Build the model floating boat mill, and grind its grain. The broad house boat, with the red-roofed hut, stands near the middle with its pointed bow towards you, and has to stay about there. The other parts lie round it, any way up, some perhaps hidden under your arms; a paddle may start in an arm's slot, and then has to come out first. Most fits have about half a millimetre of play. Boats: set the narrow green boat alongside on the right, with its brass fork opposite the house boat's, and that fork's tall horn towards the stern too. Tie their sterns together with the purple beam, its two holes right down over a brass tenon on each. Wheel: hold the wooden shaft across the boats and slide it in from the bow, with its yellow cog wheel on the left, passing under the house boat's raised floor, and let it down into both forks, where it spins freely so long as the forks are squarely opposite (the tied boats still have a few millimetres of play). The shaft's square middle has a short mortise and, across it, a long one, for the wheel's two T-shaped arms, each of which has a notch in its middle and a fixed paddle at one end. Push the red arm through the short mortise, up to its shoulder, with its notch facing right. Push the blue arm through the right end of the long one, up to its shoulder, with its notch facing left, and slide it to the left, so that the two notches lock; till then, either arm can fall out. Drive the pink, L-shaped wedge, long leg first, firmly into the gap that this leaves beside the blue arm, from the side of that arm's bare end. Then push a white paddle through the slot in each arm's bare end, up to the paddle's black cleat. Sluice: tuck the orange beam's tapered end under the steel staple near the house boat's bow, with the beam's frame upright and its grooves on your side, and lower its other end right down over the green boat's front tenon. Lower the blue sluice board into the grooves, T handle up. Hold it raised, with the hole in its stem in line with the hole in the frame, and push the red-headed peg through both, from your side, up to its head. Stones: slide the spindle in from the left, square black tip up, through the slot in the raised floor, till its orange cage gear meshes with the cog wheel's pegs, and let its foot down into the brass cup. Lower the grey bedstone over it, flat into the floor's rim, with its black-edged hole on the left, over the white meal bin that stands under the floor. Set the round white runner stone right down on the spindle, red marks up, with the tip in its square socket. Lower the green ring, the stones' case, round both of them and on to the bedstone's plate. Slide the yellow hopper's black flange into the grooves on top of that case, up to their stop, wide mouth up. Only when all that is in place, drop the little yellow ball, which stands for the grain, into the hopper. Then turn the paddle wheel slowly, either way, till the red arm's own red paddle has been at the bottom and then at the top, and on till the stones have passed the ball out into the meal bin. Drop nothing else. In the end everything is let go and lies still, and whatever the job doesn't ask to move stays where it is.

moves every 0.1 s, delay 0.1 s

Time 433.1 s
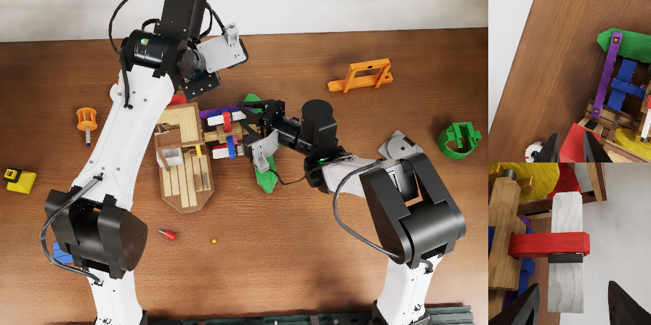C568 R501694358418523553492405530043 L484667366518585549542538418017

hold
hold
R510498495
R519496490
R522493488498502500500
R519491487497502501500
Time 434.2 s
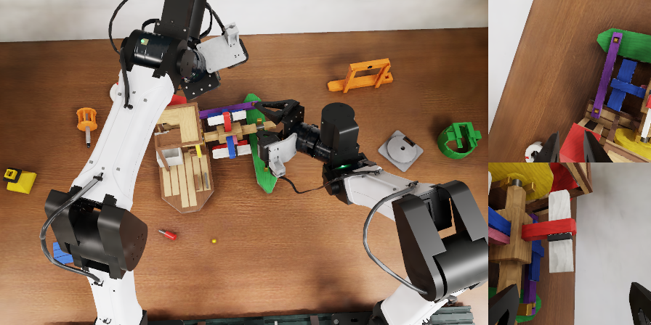C568 R509689351422530554497411545071 L484667366518585549542538418017

R495481496480517507500
R498478497481518508500
R499475497482519508500
R500472496482521508500
R500469495484521508500
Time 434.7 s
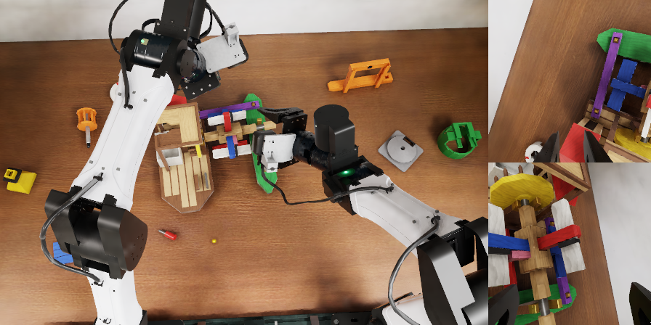C568 R510686343432546557513431571071 L484667366518585549542538418017

R503466494485522509500
R506467493486523509500
R508468490486524509500
R510467488487524508500
R512469487488525508500
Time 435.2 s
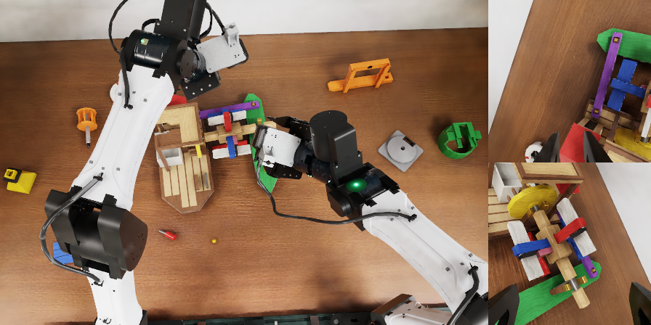C568 R514679335442556559532449580071 L484667366518585549542538418017

R513470487489526508500
R510481491489525509500
R506491497488525509500
R501506502487525508500
R496515505486524508500
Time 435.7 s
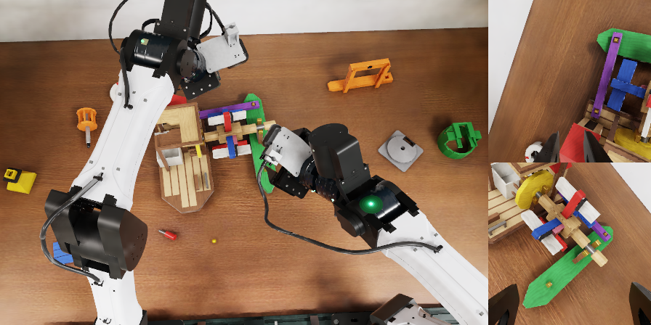C568 R519676326455566561556468576071 L484667366518585549542538418017

R494523506485524507500
R494530505484525506500
R494530504485525505500
R495531503486526505500
R497532502487527504500
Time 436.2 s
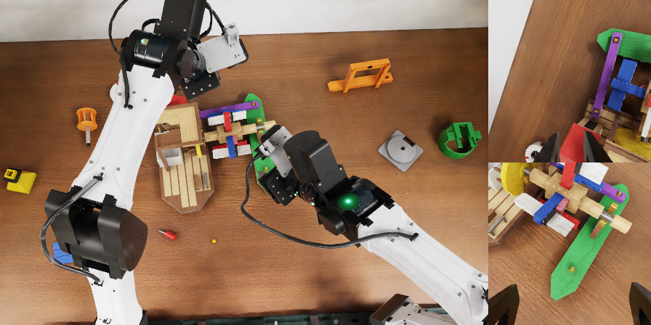C568 R518687324467576556577487563071 L484667366518585549542538418017

R498533500488527504500
R499535498488528502500
R501536496489528501500
R501527498493522500500
R501523500496519500500
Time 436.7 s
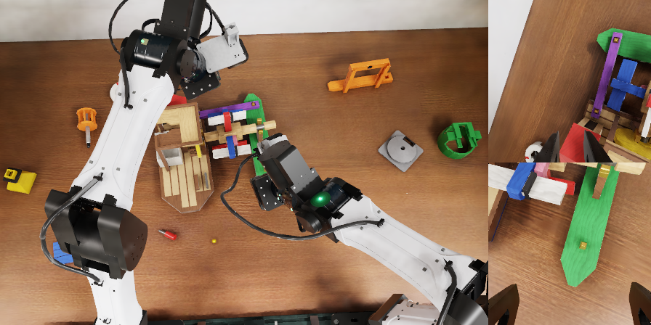C568 R517700322480584550592499539071 L484667366518585549542538418017

R502523500496517499500
R502526499496516498500
R501521500497512498500
R501519502499509497500
R501517503500507497500
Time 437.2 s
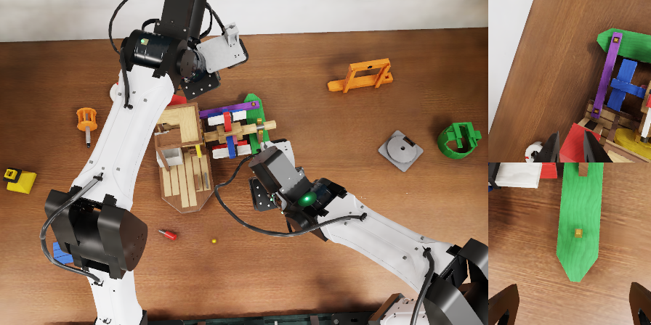C568 R518706321487587548598503521071 L484667366518585549542538418017

R500518504500505497500
R500518503500504497500
R501519503500504496500
R502519503500504496500
R502518503500504496500
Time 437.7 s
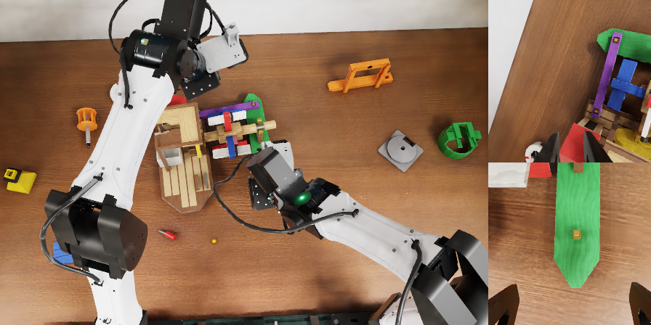C568 R517709322488587548598503518071 L484667366518585549542538418017

R502515502500503496500
R502512502500503496500
R502510502500502496500
R502510502500502496500
R502510502501502496500
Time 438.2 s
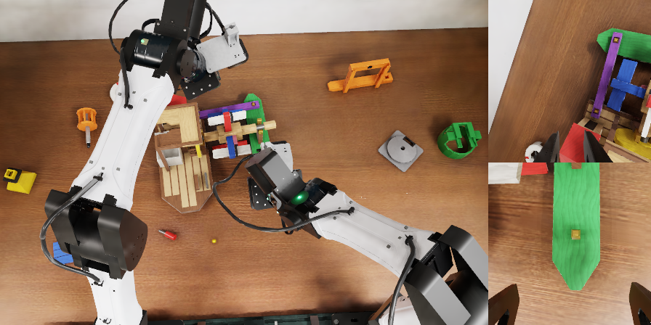C568 R517711322489587548599503516071 L484667366518585549542538418017

R502509502501502496500
R502510502501502496500
R502510502500502496500
R502510502500502496500
R502510502500502496500
R502509502500502496500
R502509502501502496500
R501506502501501497500
R500504502
R500504501
R500504502
R500504502
R500504502
R500504501
R500504501
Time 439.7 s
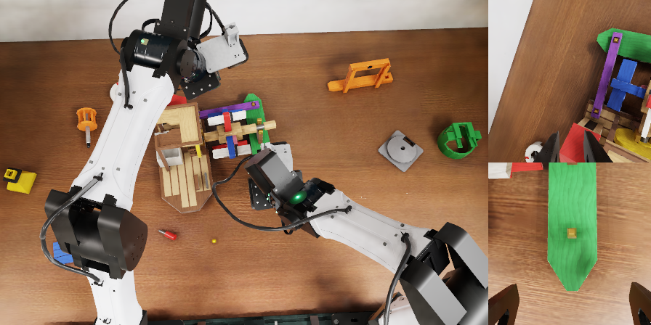C568 R518712322491587548599502516071 L484667366518585549542538418017

R500504501
R499504501
R499504501
R499504500
R499503501
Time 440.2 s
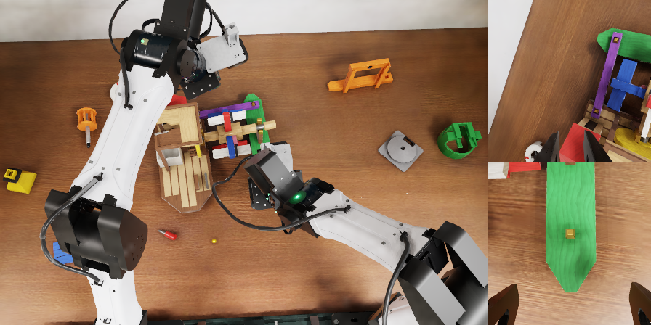C568 R518712322492587548599501515071 L484667366518585549542538418017

R499503500
R498509505
R498515509
R499519510
R500518509
R500515508
R500512507501500498500
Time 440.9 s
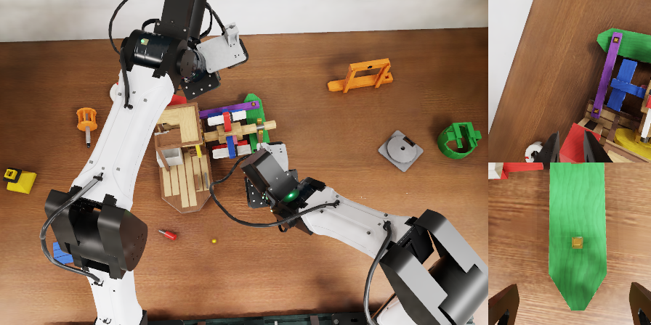C568 R516717325491587548599501515071 L484667366518585549542538418017

R500511507
R501510507
R502511506
R503511507
R503509506
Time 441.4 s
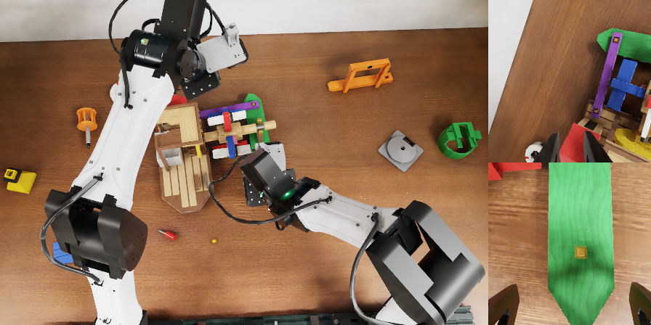C568 R516720326491587549599501515071 L484667366518585549542538418017

R503507505
R502505503
R502504503
R502504503
R502503503
R502504503
R502504503
R502504503
R502503503
R502503503
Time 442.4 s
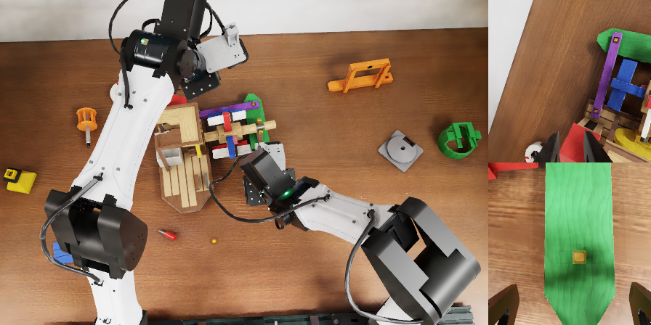C568 R516722327492587549599501515071 L484667366518585549542538418017

R502502502
R502502503
R502502503
R502502503
R502502502
R501501502
R501501502
R501501502
R501501502
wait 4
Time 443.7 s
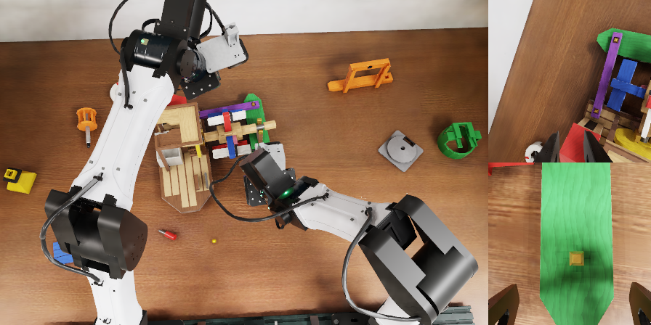C568 R516723327493587549599500515071 L484667366518585549542538418017

hold
hold
hold
R499501503
R500502505
R500502504
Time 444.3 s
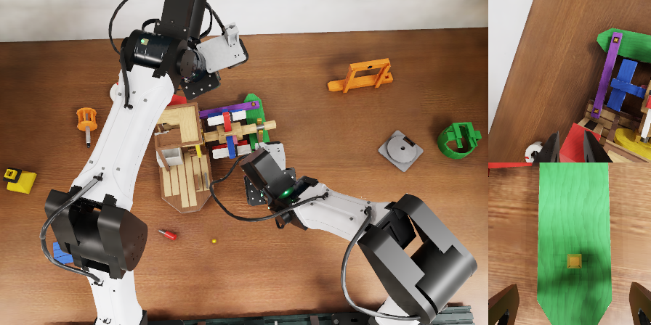C568 R517723328493587549599499515071 L484667366518585549542538418017

R499500502
R497498501501500501460
R497498501500500501460
R498498501500500500460
R498498501500500500460
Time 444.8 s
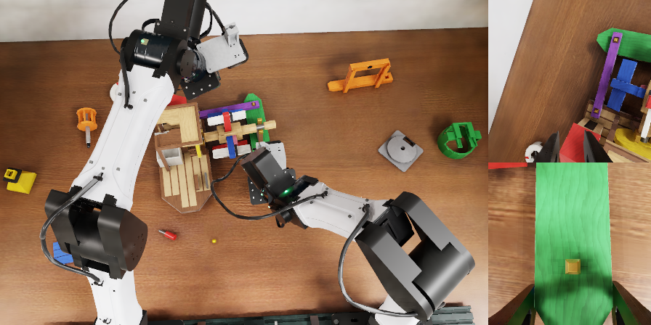C568 R517724329493587549599499515047 L484667366518585549542538418017

R498498500500500500460
R498498500500500500460
R498498501
R498498501
R498498501
R498498500
R498498501
R498498501
R498498501
R498498501
R498498501
R498498501
R498498501
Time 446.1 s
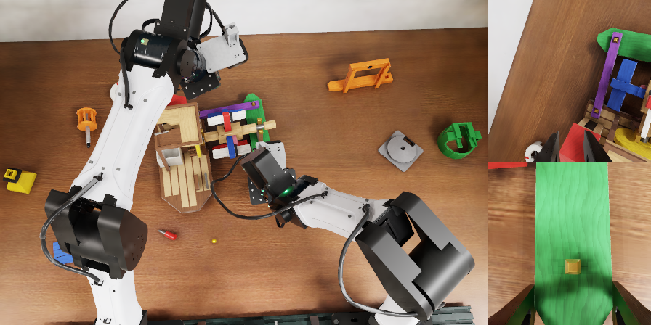C568 R517724329493587549599499515047 L484667366518585549542538418017

R498498501
R499499501
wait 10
R499499498
R499499495
R500499493
R501499491
R501499491
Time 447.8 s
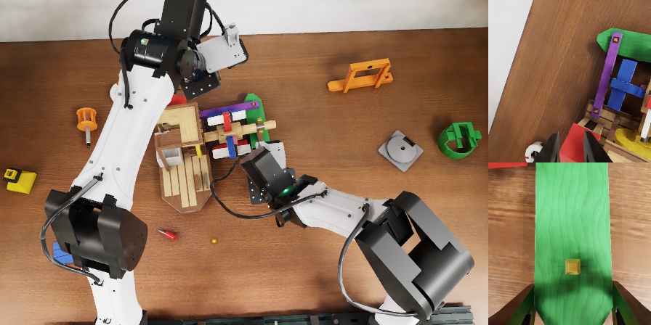C568 R517724329494587549599499515047 L484667366518585549542538418017

R501499491
R502499492
R502499492
R502499492
R502499492
R502499492
R502499492
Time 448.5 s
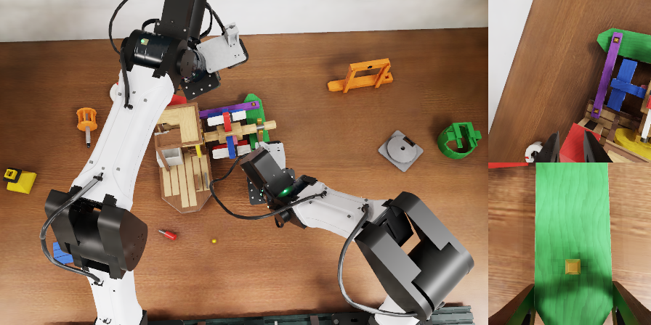C568 R517724328494587549599499514047 L484667366518585549542538418017

R502499493
R502499494
R501499496
R501499497
R501499497
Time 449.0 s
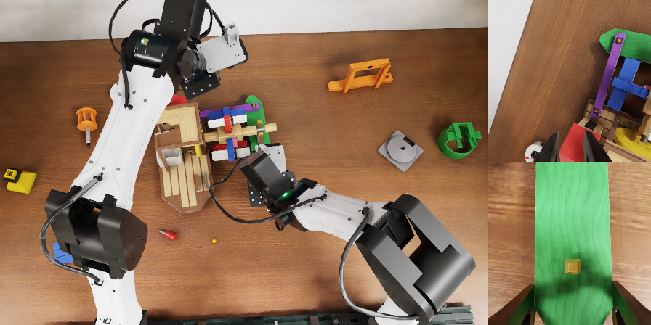C568 R517724327494587549599499514047 L484667366518585549542538418017

R501499497
R501499498
hold
hold
hold
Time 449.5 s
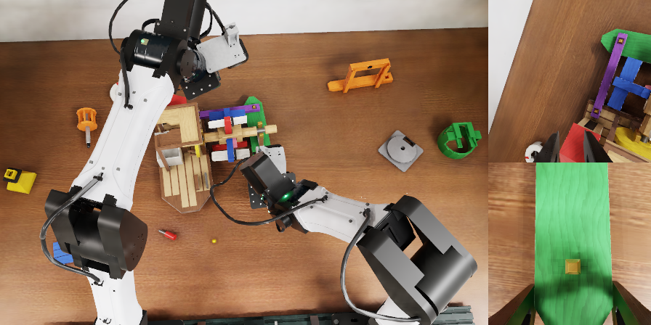C568 R517724326494587549599499515047 L484667366518585549542538418017

hold
R500499500499500500522
R500499500500500500522
R500499501500500500519
R500502500
R500505500
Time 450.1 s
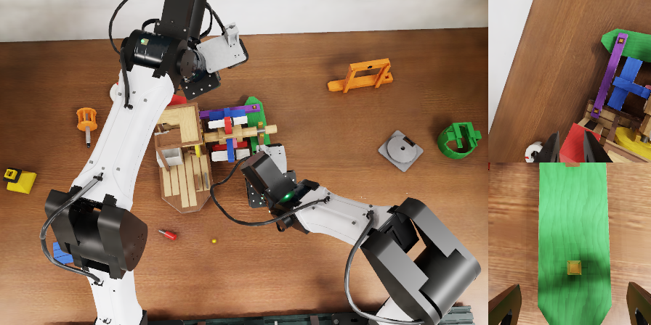C568 R517722327493586550599499515068 L484667366518585549542538418017

R500505500
R501503498
R501502497
R501502497
R501504496
R502506496
R502506496498500498500
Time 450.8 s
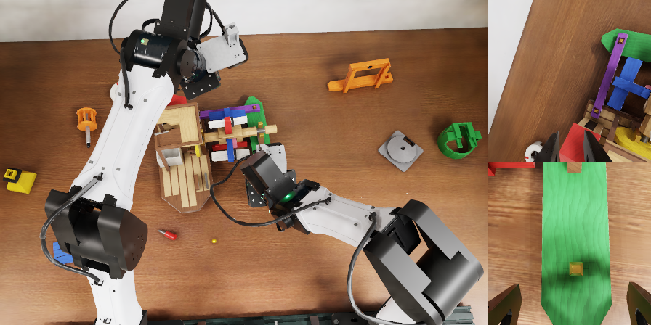C568 R517721327493586551599500515068 L484667366518585549542538418017

R502506497498500498500
R502506497
R502506497
R502506497
R502506497
R502506497
R502506497
R502506497
R501505498
R501505498
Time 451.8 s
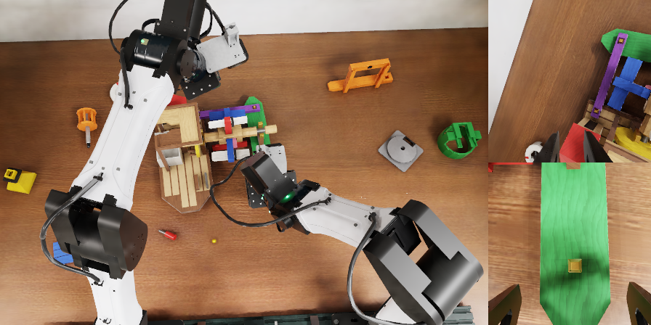C568 R517722326493586550599499515068 L484667366518585549542538418017

R501505498
R501505498
R501505498
R501505498
R501505498
R501505499
R501504499
R501504499
R501504499
R501504499
R501504499
R501496495 L487503494496496497500
R501487492 L474506488492492495500
R500481493 L470507484490490493500
R500470501503500503500 L463503481490487491500
R502465508504500503500 L464498476490486490500
R501468510504500503500 L472493478493488490500
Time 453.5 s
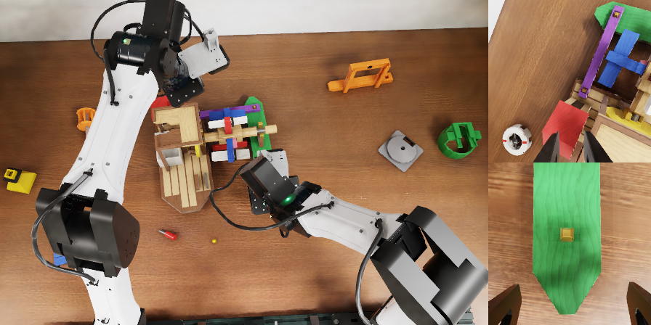C568 R519720321497589546599495516068 L475673361517591539551525418017

R504465524504498503468 L475492478493488490500
R507460536505497503468 L475495475492487489500
R507458539505496504485 L477496476492488490500
R507458538505494504500 L478495477493488490500
R510459538504492504500 L481494476493488490500
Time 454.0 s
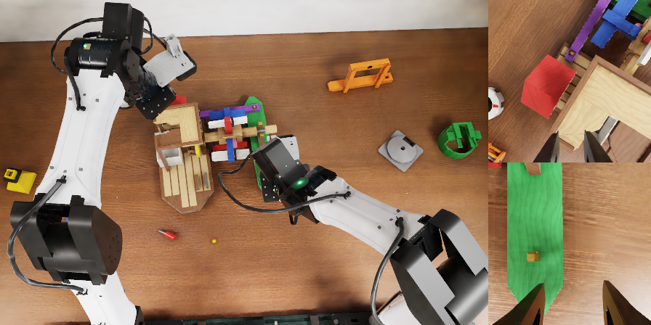C568 R525714327500590544599493515037 L463675353520593530566510425017

R513458540505492504500 L481495475493487490500
R515458539505492503500 L481494474493487489500
R517458537505491503500 L483494474493486489500
R518459536505491503500 L484494474493487489500
R519462538505492503500 L486494474493486489500
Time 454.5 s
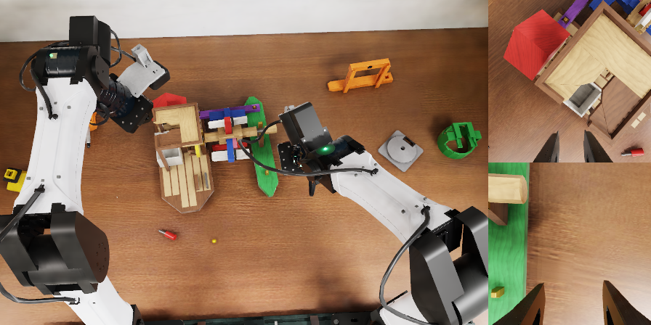C568 R536704340499590544598492518037 L453676343526594521578492438017

R519465539505492503500 L486494473493486489500
R518471538505493503500 L488494475494486489500
R518480538503494503500 L490495476494487489500
R518485540502495503500 L491497476493487489500
R518487541503496504500 L492499477493487489500
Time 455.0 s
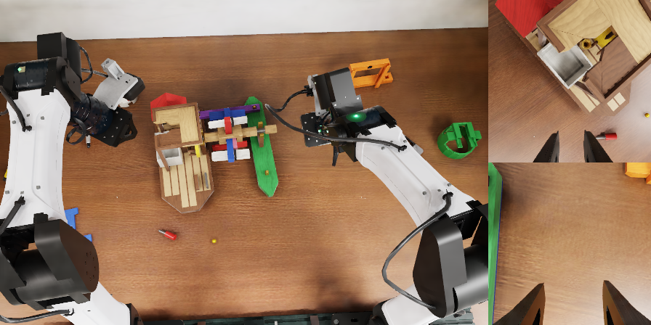C568 R545697352498589546598492520037 L448677335533593516585479452017

R521488541503497504500 L493507479492487490500
R522489541503498504500 L495513481491488490500
R523490541504498505500 L496517482490489490500
R525491539504498505500 L497522482490489490500
R527492538504498505500 L497528482489489489500
